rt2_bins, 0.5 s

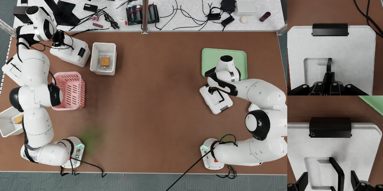R 424 -563 75, -35 -19 -92, 50 -86 -1, 77. L 748 599 189, -1 1 -100, 94 -34 -2, 8. Camera 142 -3 1302, 19 0 -98, 1 -100 0

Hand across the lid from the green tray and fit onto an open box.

0 128 128 128 128 128 126 34 127 127 122 128 128 128 254
